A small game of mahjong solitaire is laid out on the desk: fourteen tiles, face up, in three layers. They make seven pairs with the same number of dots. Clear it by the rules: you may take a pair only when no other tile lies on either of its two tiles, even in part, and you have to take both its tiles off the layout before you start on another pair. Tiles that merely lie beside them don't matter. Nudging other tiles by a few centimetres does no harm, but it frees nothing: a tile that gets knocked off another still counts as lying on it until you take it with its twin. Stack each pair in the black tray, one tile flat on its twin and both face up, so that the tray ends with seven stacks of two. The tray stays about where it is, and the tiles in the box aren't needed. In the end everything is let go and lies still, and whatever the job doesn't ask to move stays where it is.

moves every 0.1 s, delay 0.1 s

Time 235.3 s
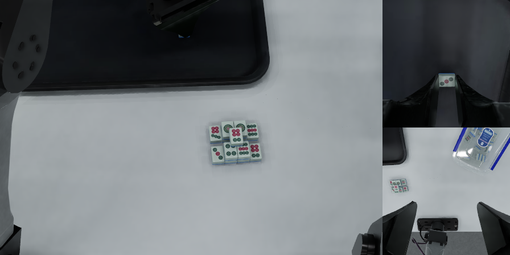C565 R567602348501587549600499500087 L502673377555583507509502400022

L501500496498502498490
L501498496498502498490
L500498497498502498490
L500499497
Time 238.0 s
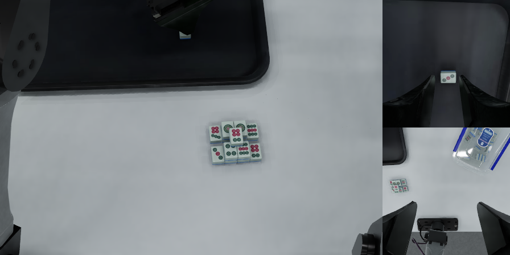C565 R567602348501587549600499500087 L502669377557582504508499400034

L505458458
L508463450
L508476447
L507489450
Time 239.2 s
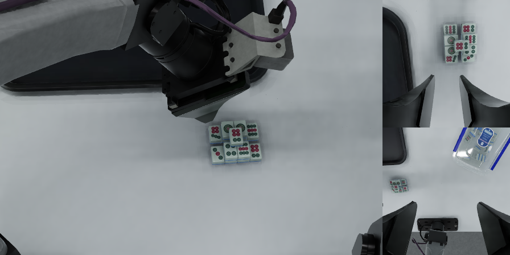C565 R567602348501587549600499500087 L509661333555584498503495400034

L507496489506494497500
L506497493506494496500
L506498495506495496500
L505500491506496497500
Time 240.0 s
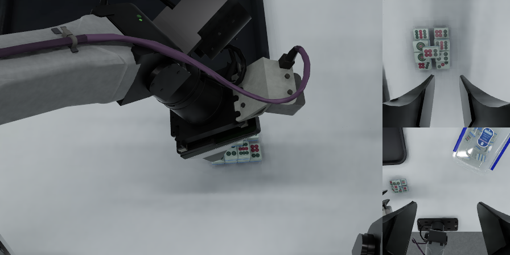C565 R567602348501587549600499500087 L511664324554584499506495400034

L503502504506497496500
L503504503506497496500
L503503503506498497500
L504500504506498497500
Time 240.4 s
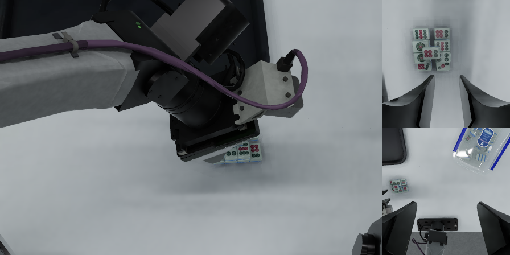C565 R567602348501587549600499500087 L511667324554584500506496400034

L504497505505498497500
L503497504505498497500
L503498504505498497500
L503498504505498497500
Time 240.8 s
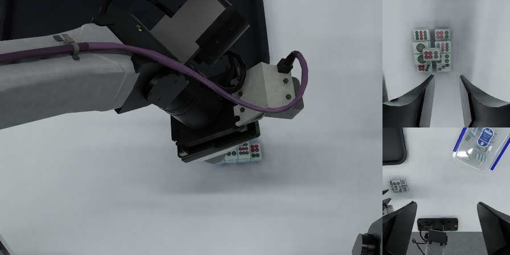C565 R567602348501587549600499500087 L511667325555583501506497400034

L502497503504498497500
L503494503503498497500
L503494503502499498500
L502496501
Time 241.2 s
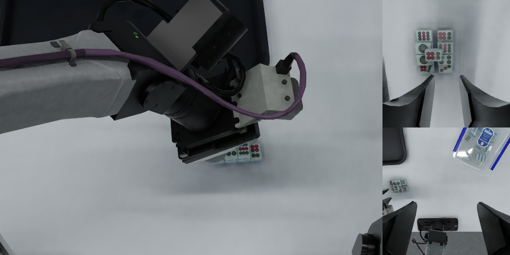C565 R567602348501587549600499500087 L512666325557582505508500400034

hold
hold
L500507500500500500493
L500512500500501500493
L500515500500501500495
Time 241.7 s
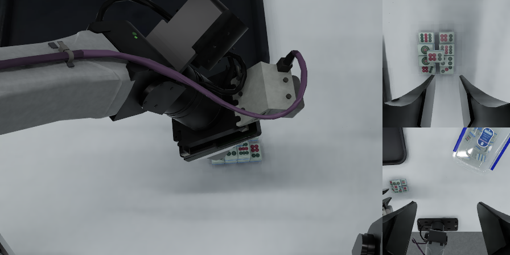C565 R567602348501587549600499500087 L512666326557582506508501400028

L499517499
L500518500
L500519500
L499520499
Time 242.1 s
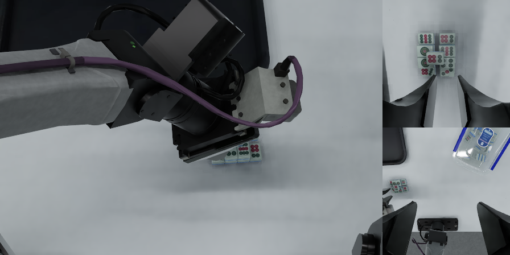C565 R567602348501587549600499500087 L513669326558581506508502400028

L499519499
L498519499
L499517499
L498515498498501502500
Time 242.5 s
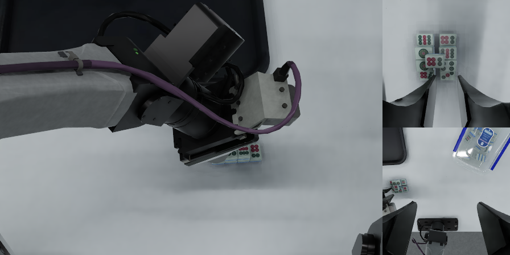C565 R567602348501587549600499500087 L513672326559581507508502400028

L498512498498501502500
L497511498498501502500
L497511498498501503500
L497511497498501503500
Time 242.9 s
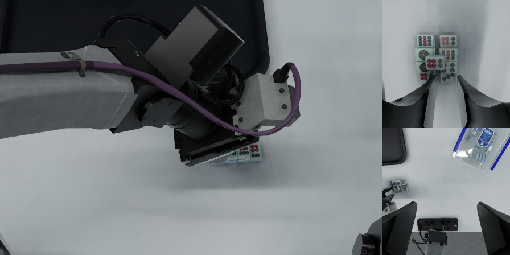C565 R567602348501587549600499500087 L513672326559581507508502400028

L497510497498501503500
L498506498
L499502499
hold
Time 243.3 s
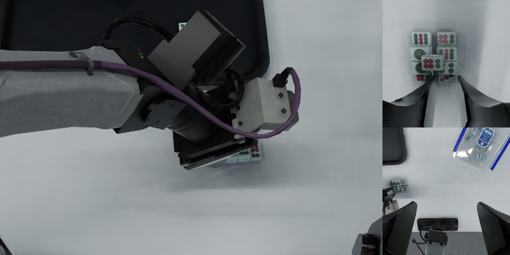C565 R567602348501587549600499500087 L512675326557582505508501400028

hold
hold
L499501500500500500484
L500500500500500500484
L500501499500500500490
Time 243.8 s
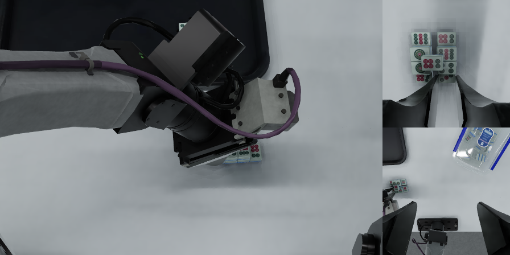C565 R567602348501587549600499500087 L512675326557582505508501400022

L500501499500500500491
L500500500500500500491
L500500500
L499496499
L498492499
L495483499
L493474499
L490464512
L491455527
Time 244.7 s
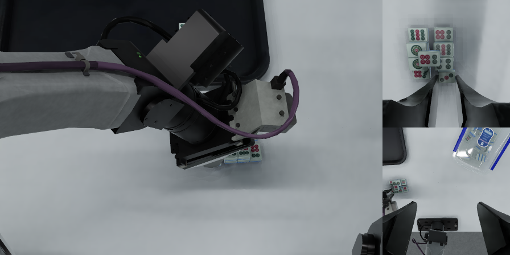C565 R567602348501587549600499500087 L510672324555583504507500400022

L492459540
L490468541
L489481535497502500490
L488490533496503501490
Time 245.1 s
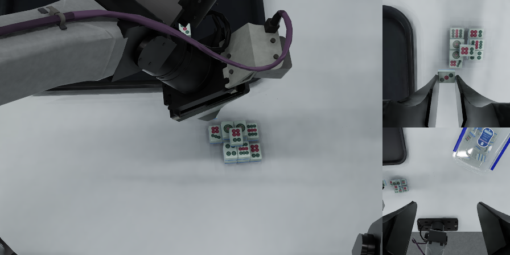C565 R567602348501587549600499500087 L508662340557581509510504401022

L489489534496503501490
L491487535497503500490
L492486537497503499490
L491487537497503499490
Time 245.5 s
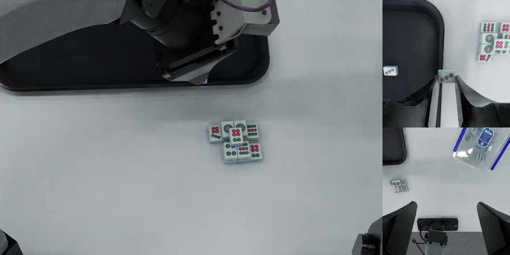C565 R567602348501587549600499500087 L506660353556582508510504401022

L490489535497503499490
L490490533497503499490
L491491528496502499490
L492492523496502499490
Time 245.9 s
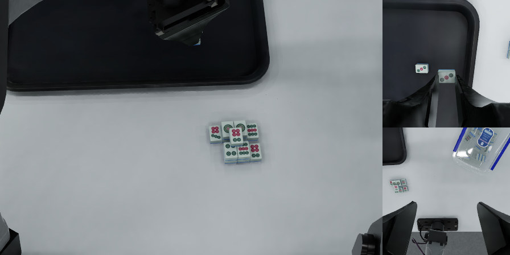C565 R567602348501587549600499500087 L503659367556582509509505400022

L494493513496502499490
L494494509496502499490
L495494508496501499490
L495494510496500498490
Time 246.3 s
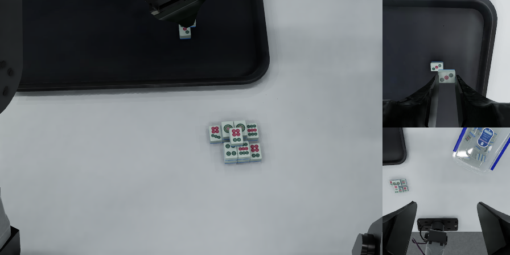C565 R567602348501587549600499500087 L502659372556582507507504400022

L495495510496500498490
L495495507496500498490
L496497504496500499490
L497499502496500499490
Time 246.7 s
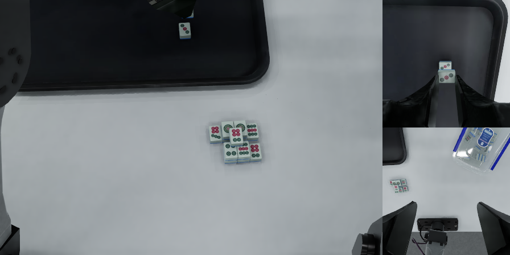C565 R567602348501587549600499500087 L501659376556582507507504400022

L497501502496500498490
L497501503497500498490
L497499503497500498490
L498496502498500498490
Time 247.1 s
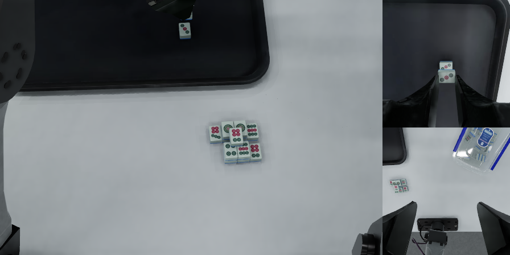C565 R567602348501587549600499500087 L501661376556583506507502400022

L499494502498500498490
L499493502498499498490
L499493502498499498490
L499493501498499498490
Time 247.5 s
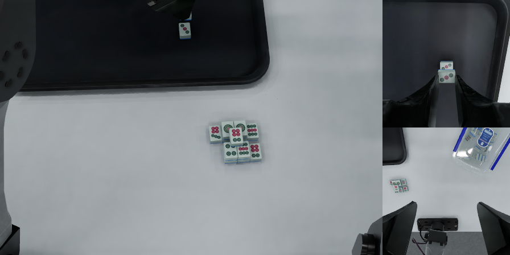C565 R567602348501587549600499500087 L501661377556583506507503400022

L498495500498499498490
L498498498
L499500497
L500500498
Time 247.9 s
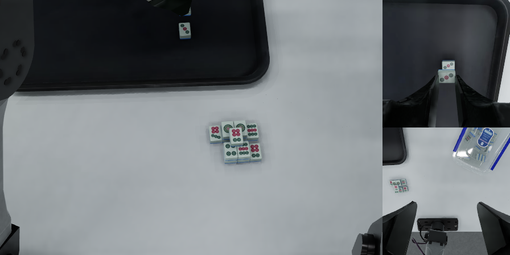C565 R567602348501587549600499500087 L500660377557582505507501400022

hold
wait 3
L500508500
L500515500
L500519500
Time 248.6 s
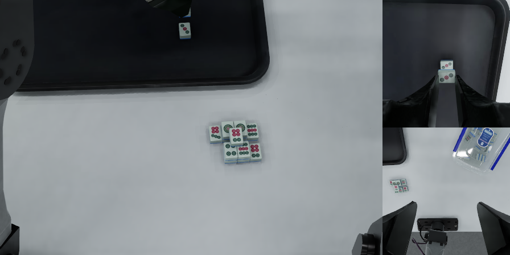C565 R567602348501587549600499500087 L500660377557582505507500400022

L500523499
L500521501
L501518502
L501515502
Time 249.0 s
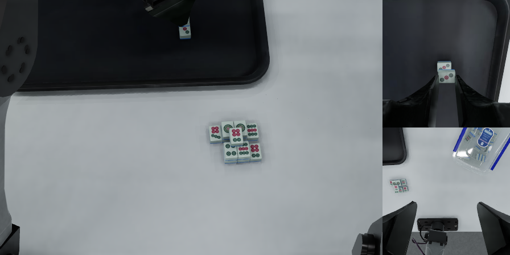C565 R567602348501587549600499500087 L500665376557582503507499400022

L501514502
L501515501
L501516501
L501514501
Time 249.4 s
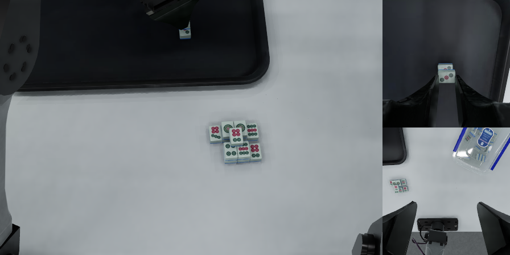C565 R567602348501587549600499500087 L500668376557582504507499400022

L500511501
L501508501
L500506500
L500507500
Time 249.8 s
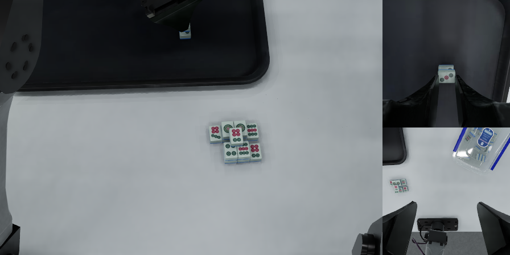C565 R567602348501587549600499500087 L500669377557582504507500400022

L500507499
L500505500
L500502500
L501500501
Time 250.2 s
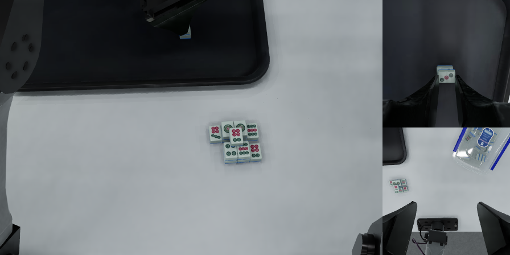C565 R567602348501587549600499500087 L500670376557582504507500400022

hold
hold
hold
hold
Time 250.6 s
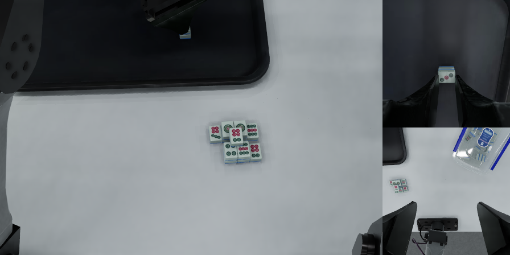C565 R567602348501587549600499500087 L500671377557582505507501400022

L500499499499499500514
L500499499500499500513
L500499499500499500511
hold
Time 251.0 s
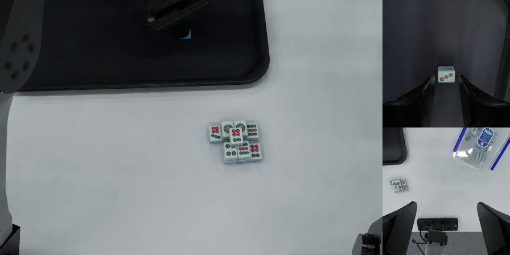C565 R567602348501587549600499500087 L500671376557582504508500400034

L500498501
L500497502
L500492502
L500487501
L501476499
L502465497
L507460485
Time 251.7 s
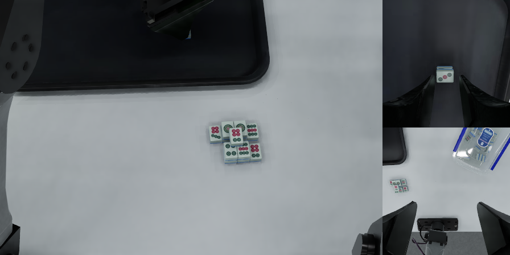C565 R567602348501587549600499500087 L500670376557582504509499400034

L511458473
L515461461
L515474453
L513486453
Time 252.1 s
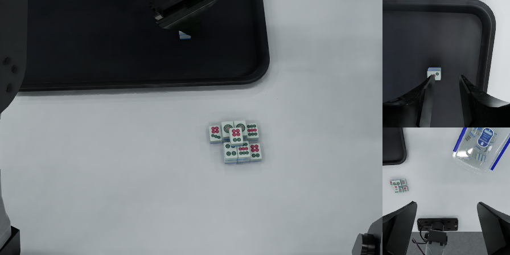C565 R567602348501587549600499500087 L506659367559580505507501400034

L511492456499499503500
L508492473
L511491477503498500500
L513491475504497500500
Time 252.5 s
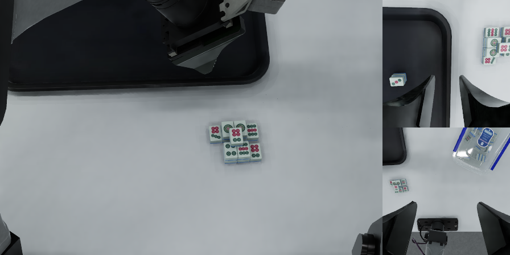C565 R567602348501587549600499500087 L509660353557582501506497400034

L515493466504498500500
L514491475505498499500
L514492478505497498500
L513494480505497498500
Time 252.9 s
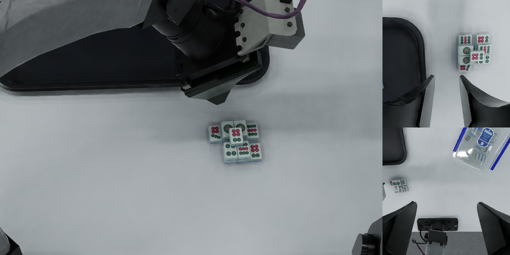C565 R567602348501587549600499500087 L513660342556583500505496400034

L513497477505497499500
L512494483505498499500
L511494490505497498500
L509496494505497498500
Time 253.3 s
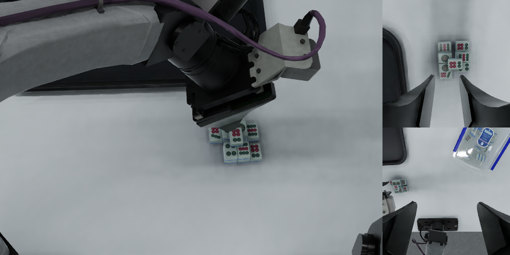C565 R567602348501587549600499500087 L517662333556583500505496400034

L508498493505497498500
L508497492505498498500
L507494497505498498500
L506494503505498498500
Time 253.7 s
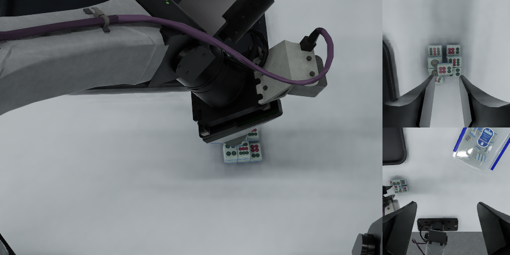C565 R567602348501587549600499500087 L518664329555583500506496400034

L504496505505498498500
L503499505505499498500
L503502504505499498500
L503502504505499498500
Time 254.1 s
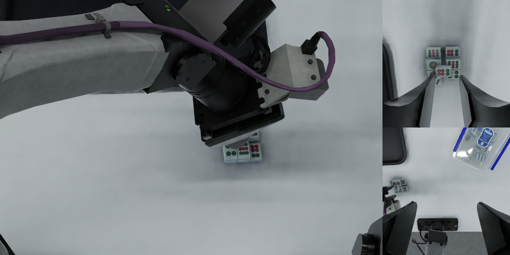C565 R567602348501587549600499500087 L518665329556583501507497400034

L504499505505500498500
L504497505505500498500
L504495505504500498500
L503496505504500499500
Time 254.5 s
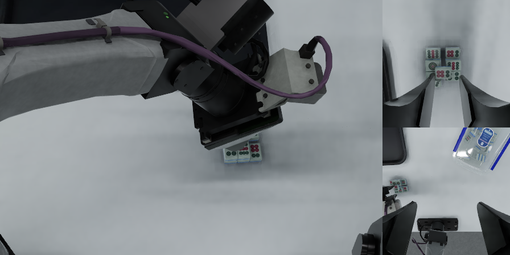C565 R567602348501587549600499500087 L518666329556583502507497400034

L503495504504500499500
L503496504504500499500
L503496504503500499500
L502496503
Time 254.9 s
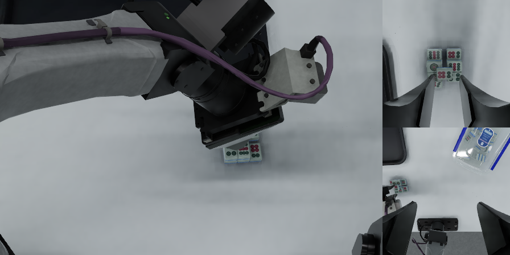C565 R567602348501587549600499500087 L519666329556582503507499400034

L501496502
L501497502
L501497501
L501497501
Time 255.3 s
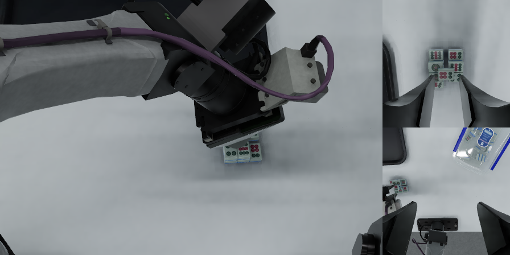C565 R567602348501587549600499500087 L519666330556582504508500400034

L501497501
L501498500
hold
hold
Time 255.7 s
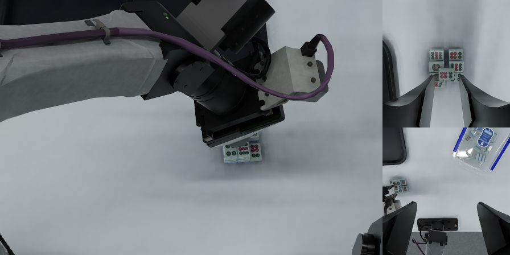C565 R567602348501587549600499500087 L519665330557582505508500400034

L501502500
L501505501
L501507501
L500510500
L498514499
L497517498
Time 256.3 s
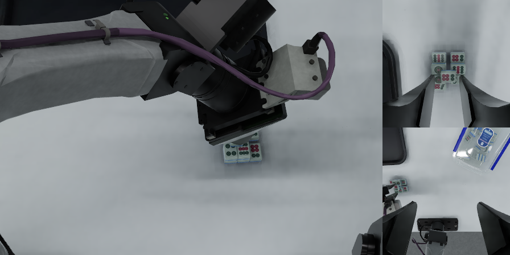C565 R567602348501587549600499500087 L520665331558581506508502400034

L497516498
L497514498
L497513498498500503500
L496514497498500503500
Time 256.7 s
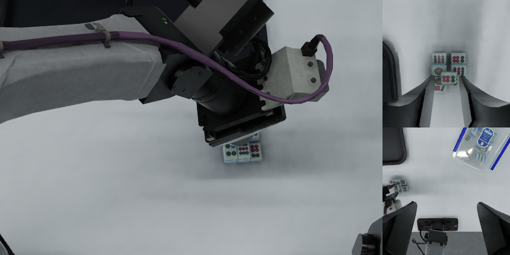C565 R567602348501587549600499500087 L520666331559580506508502400034

L496514497498500503500
L496514497498500503500
L496512497498500503500
L498509498498500503500
